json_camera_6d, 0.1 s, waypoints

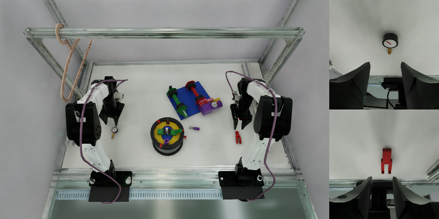R 381 87 982, 1 68 73, 100 4 -4, 36. L -281 66 1007, -6 56 82, 98 19 -6, 51. Camera 969, -4 -51 -86
{"right": {"position": [0.381, 0.087, 0.982], "rotation": [0.058, -0.729, 0.682, 0.998, 0.038, -0.045], "gripper": 0.036}, "left": {"position": [-0.281, 0.066, 1.007], "rotation": [0.188, -0.804, 0.564, 0.980, 0.190, -0.056], "gripper": 0.051}}

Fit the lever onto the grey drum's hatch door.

{"right": {"position": [0.387, 0.090, 0.986], "rotation": [0.051, -0.727, 0.685, 0.998, 0.020, -0.053], "gripper": 0.036}, "left": {"position": [-0.274, 0.080, 1.015], "rotation": [0.200, -0.786, 0.585, 0.980, 0.170, -0.107], "gripper": 0.052}}
